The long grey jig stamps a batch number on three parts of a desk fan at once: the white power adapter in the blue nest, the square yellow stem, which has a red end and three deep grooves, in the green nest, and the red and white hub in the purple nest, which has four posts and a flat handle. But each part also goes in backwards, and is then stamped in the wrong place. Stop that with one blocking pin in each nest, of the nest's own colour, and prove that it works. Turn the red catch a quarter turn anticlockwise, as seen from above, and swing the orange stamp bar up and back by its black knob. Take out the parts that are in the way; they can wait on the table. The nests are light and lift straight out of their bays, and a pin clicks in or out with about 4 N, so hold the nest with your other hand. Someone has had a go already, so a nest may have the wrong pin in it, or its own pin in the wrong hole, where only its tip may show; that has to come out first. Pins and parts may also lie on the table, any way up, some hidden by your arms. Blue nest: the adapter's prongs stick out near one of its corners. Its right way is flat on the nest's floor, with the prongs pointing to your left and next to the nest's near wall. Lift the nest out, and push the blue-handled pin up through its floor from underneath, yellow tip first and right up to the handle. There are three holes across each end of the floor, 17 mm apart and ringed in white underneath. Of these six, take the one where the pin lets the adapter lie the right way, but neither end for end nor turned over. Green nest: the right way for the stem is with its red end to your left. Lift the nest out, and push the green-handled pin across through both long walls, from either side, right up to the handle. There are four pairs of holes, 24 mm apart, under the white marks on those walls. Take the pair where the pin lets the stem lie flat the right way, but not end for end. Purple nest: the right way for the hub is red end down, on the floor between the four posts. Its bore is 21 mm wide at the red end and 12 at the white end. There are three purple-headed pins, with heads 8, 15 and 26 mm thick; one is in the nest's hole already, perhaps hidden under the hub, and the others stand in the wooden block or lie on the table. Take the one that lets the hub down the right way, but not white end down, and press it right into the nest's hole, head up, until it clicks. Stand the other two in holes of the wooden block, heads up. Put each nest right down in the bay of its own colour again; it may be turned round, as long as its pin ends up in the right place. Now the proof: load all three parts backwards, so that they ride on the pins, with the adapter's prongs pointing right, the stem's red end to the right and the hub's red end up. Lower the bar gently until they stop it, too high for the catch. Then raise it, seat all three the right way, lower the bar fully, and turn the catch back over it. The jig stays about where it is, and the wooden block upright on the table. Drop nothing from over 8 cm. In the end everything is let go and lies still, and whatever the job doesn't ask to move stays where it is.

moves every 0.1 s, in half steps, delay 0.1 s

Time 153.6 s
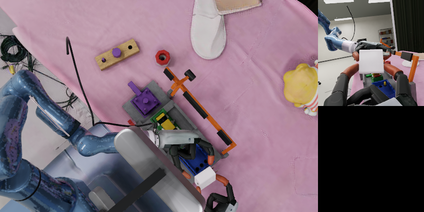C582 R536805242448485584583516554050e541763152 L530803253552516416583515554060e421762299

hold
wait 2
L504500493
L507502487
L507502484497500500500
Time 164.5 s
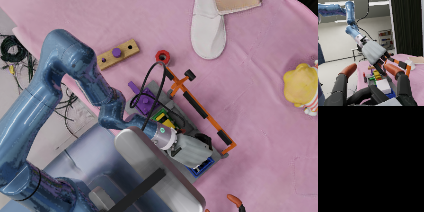C582 R542792229448485584583516554059e547750143 L526809275515588545574520436058e460707305

L481422576497462494500
L478428576497462494500
L477432577497462494500
L477444572497466494500
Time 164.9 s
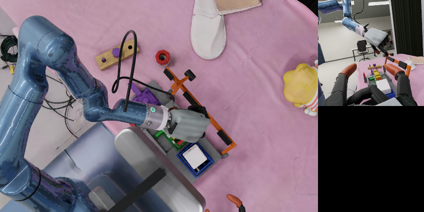C582 R542792229448485584583516554060e547750143 L521794291506589546589516458058e453694306

L481456564496472496500
L482466557494476497500
L481474559493476496500
L481480561491474497500
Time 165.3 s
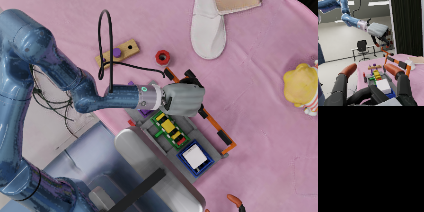C582 R542792229448485584583516554060e547750143 L517787303500591542596511475058e445687307

L481482561493476499500
L484492564493478496500
L481506567491478497500
L478510570490478499500
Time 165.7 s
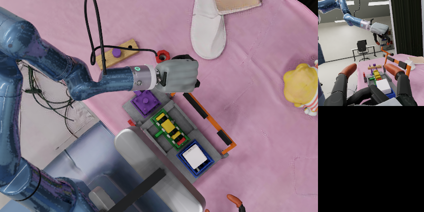C582 R542792229448485584583516554060e547750143 L513786317495593535599509492058e439686309

L482520563491482497500
L484536559494484497500
L483546550494484497500
L486552542497486497500
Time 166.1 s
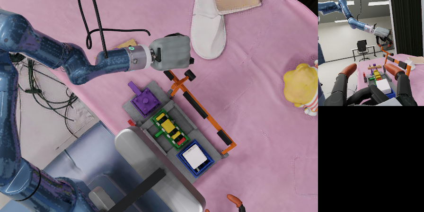C582 R542792229448485584583516554060e547750143 L509792329492595529600507505058e435693313

L488558536498488496500
L488564530497488497500
L490566526498490496500
L494568519500490494500
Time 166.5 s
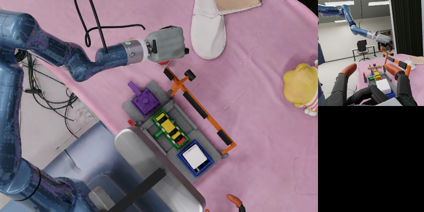C582 R542792229448485584583516554060e547750143 L508805336493596528599504513058e435704316

L492566514500492497500
L495542509
L497532503500496497500
L499534501500494497500
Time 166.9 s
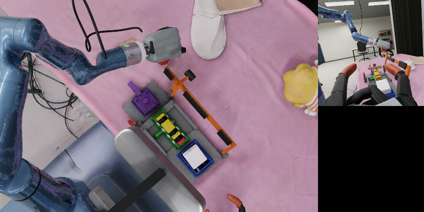C582 R542792229448485584583516554060e547750143 L507815338494596528598501518058e436715317

L499534499499494499500
L499526501
L499522501499498499500
L497518500
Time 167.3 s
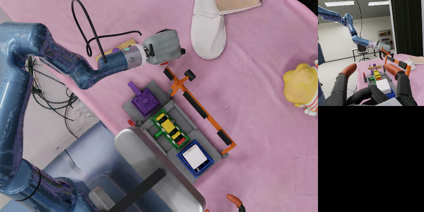C582 R542792229448485584583516554060e547750143 L506821338494596526598501520058e437721317

L497516500499498499500
L500514500
L500514500501496499500
L500514500
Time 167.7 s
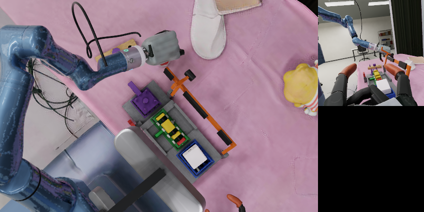C582 R542792229448485584583516554060e547750143 L506824338494596526598500522058e437724316

L500508500
hold
hold
hold
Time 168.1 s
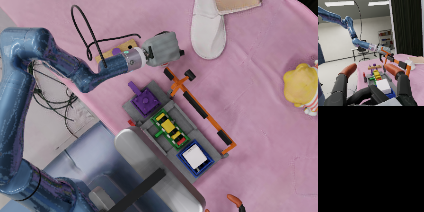C582 R542792229448485584583516554060e547750143 L506825338494596526597500523058e437727316

L500512500
L500526500500502500500
L500534497499504501500
L499534499499506501500
L499532499
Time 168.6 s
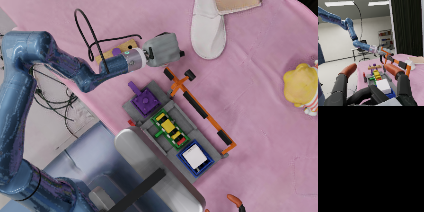C582 R542792229448485584583516554060e547750143 L507830339495596526598499521058e437731315

L497530497
L498524496500502500500
L497518497
L499516499500502500500
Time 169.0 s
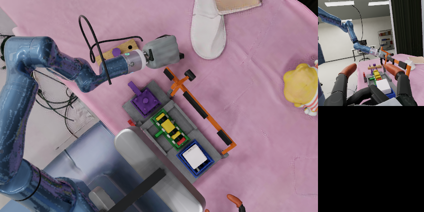C582 R542792229448485584583516554060e547750143 L506835339495596526598499519058e437735314

L499516499
L499518499499504501500
L499514499
L499508499501502501490
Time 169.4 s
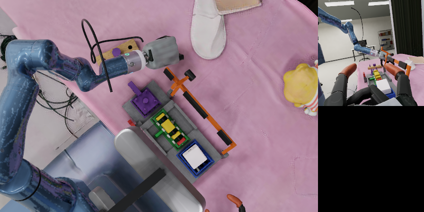C582 R542792229448485584583516554060e547750143 L506838339496597526598499518058e437738313

L497506497500500500490
L499504499500500500460
L499502501500500500460
L500502500500500500462
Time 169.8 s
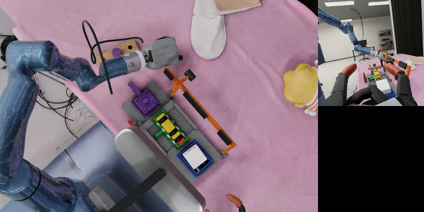C582 R542792229448485584583516554060e547750143 L506838339496597526598499518043e437738313

L499502499500500500462
L499500499500500500462
hold
hold
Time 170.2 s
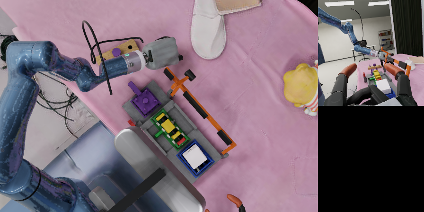C582 R542792229448485584583516554060e547750143 L506838339496596526598499518043e437737313

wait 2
L500486500
L500470500
L506458505
L507456507
L506458505
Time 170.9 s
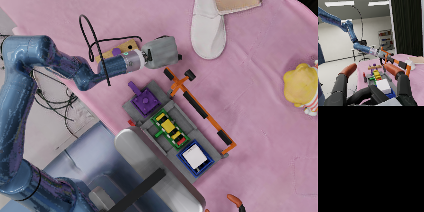C582 R542792229448485584583516554060e547750143 L506832338495597525598500518043e436732315

L504458504
L507458504
L506458505
L480458503504500493490
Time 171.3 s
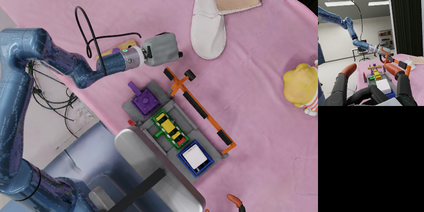C582 R542792229448485584583516554060e547750143 L505825338495597525598500518043e433726317

L453458500505500489490
L441464502505500489490
L437452485508504488490
L431438466510506490490
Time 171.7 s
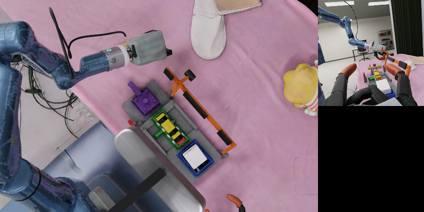C582 R542792229448485584583516554060e547750143 L495817336503596529598492516043e424721318

L436438446507508490490
L446440438505510491490
L474466432500506494490
L496490434493502496490
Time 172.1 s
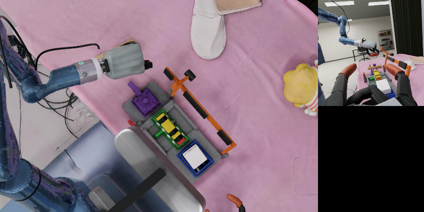C582 R542792229448485584583516554060e547750143 L484806323509594532599487510043e415718318

L506502432489502498490
L518520446494508503490
L530534457496512507490
L531536464497512509490
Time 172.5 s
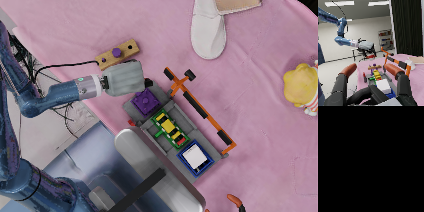C582 R542792229448485584583516554060e547750143 L487811311508596526599490506043e416721318

L525522477499508504490
L518522484500508506490
L515522487502510507490
L515520487502510504490
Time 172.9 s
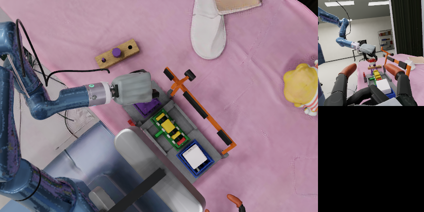C582 R542792229448485584583516554060e547750143 L490816307505597525600495499043e421724318

L512516490502508504490
L508512491502506504490
L508510494503506503490
L508512494503506503490
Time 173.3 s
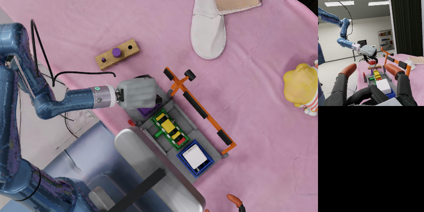C582 R542792229448485584583516554060e547750143 L492819305504597526600498495043e424725318

L508512494500506503490
L508510494500506503490
L506506497
L504502498
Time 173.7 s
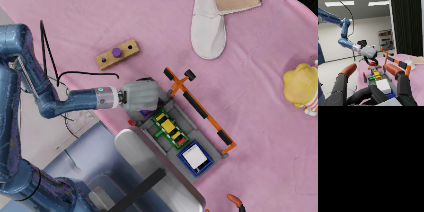C582 R542792229448485584583516554060e547750143 L493821304502597525600500491043e426725318

hold
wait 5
L503502500497502500490
L504506501493504502490
L503508503
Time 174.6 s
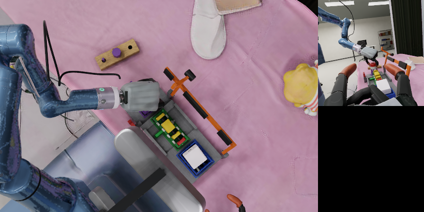C582 R542792229448485584583516554060e547750143 L493822303502597523599500490043e427726318

L502510504
L501512499
L500514497
L497512497
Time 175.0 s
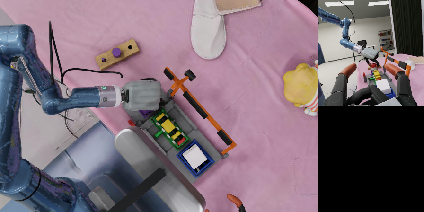C582 R542792229448485584583516554060e547750143 L494824304503597524599500489043e427726317

L497510497
L499508499
L499506499
L499504499
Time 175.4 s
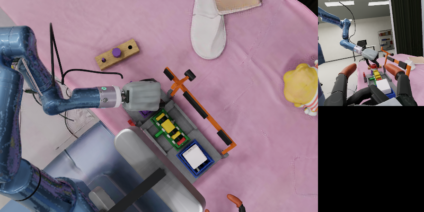C582 R542792229448485584583516554060e547750143 L494825304502597524599500489043e427727317

hold
hold
hold
hold
L499502499500500500523
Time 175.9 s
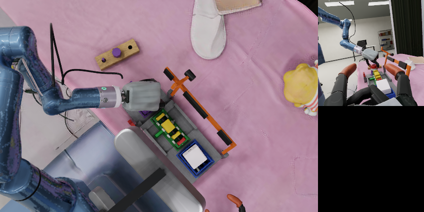C582 R542792229448485584583516554060e547750143 L494825304502597523599500489043e427728317

L499502499500500500523
L499500501500500500517
L499500501500500500505
hold
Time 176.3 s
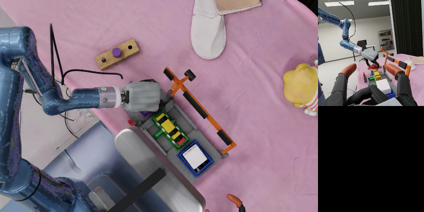C582 R542792229448485584583516554060e547750143 L494825304503597523599500489052e427727317

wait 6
L501484499
L500468497
L503460494
L504460496
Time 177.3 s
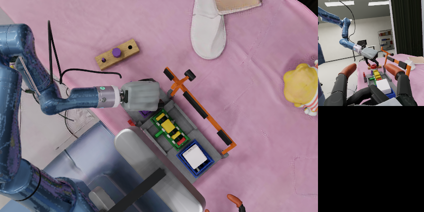C582 R542792229448485584583516554060e547750143 L493821303502597523599501489053e426722318

L505430491501512499491
L507402487503524497491
L514390491507530496500
L517394491507530498500
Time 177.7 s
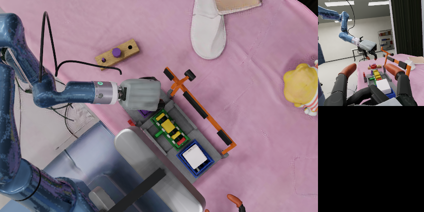C582 R542792229448485584583516554060e547750143 L494803302507597524597499477051e425706317

L535398500507530498500
L551404507508532497500
L562438522511532497500
L563472529511528497500
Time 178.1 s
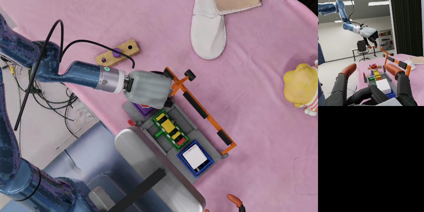C582 R542792229448485584583516554060e547750143 L503785303513596524591498458051e426689312

L562488528508524497500
L557510524506524497500
L555528526506524497500
L546536524504522498500
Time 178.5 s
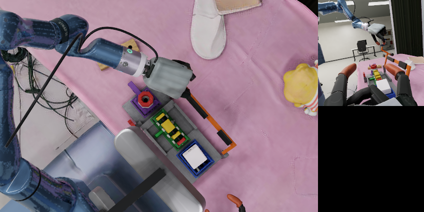C582 R542792229448485584583516554061e547750143 L515787311518595526583499444051e434691312

L531522510504514498500
L520526502503512500500
L517528505500512500500
L514530505501510499500
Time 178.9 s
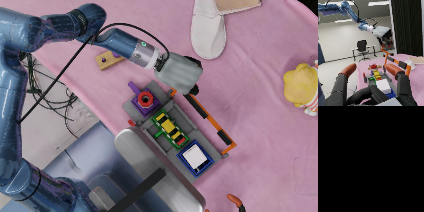C582 R542792229448485584583516554061e547750143 L520792314521594526578500437051e441699314

L513524501501508499500
L508520500500506500500
L507516501500506500500
L506514500
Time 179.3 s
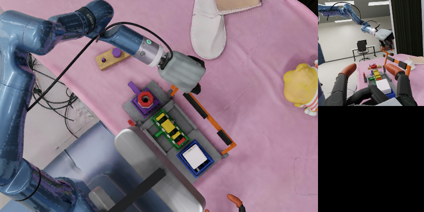C582 R542792229448485584583516554061e547750143 L523796315523594526575500434051e444705314

L506514500500506500500
L506514500
L507514498500504500500
L503510497
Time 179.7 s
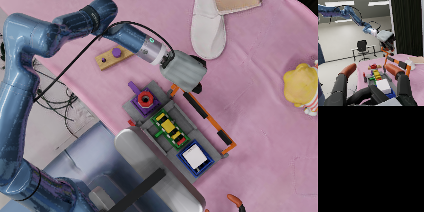C582 R542792229448485584583516554061e547750143 L524798316524594526573501432051e445708314

L501504496
L500502494
L501502496
L501502496
L501500496
L500500497
hold
L503510500
L504518504
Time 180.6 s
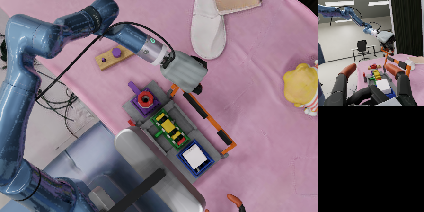C582 R542792229448485584583516554061e547750143 L524799316524594526573500431051e446710314

L503518506
L500510503
L501510501
L502512504
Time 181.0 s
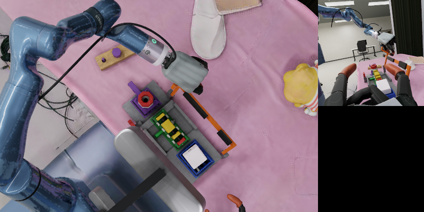C582 R542792229448485584583516554061e547750143 L525802317524594526573500431051e447713314

L502516504
L502516504
L501510501
L499504501500500500460
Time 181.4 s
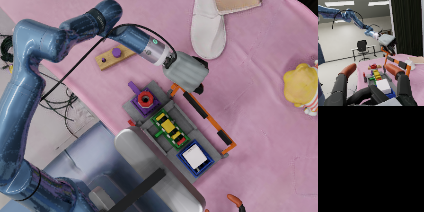C582 R542792229448485584583516554061e547750143 L525805317524594526573500431051e448716313

L499502501499500499460
L500500500500500500476
L500500500499500501475
L499502501499500501475
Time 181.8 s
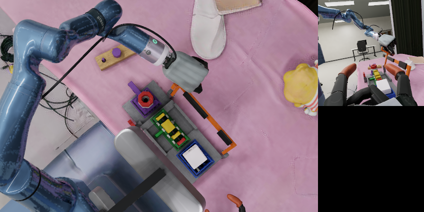C582 R542792229448485584583516554061e547750143 L525805317524594525572500431030e448716313

hold
hold
hold
hold
L488490489
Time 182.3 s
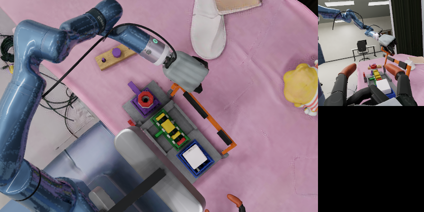C582 R542792229448485584583516554061e547750143 L525805317524594525572500431030e447715314

L477480481
L471478476
L469482474
L468488473
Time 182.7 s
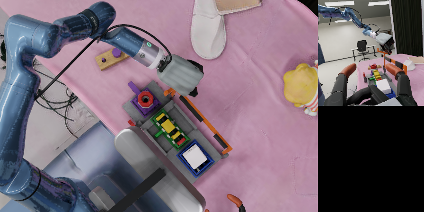C582 R542792229448485584583516554061e547750143 L520801313524594525572500431030e444709314

L466490471
L465496470
L465500470
L464504469
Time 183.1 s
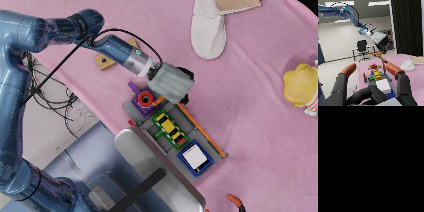C582 R542792229448485584583516554061e547750143 L514799307525593525572500431030e439704315

L464508469
L464514469
L465518470
L465524470
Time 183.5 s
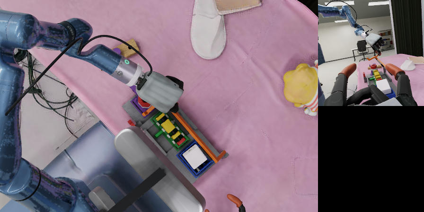C582 R542792229448485584583516554061e547750143 L507801302525593525572499431030e434704316

L469526474
L480518484
L485518489
L487518491
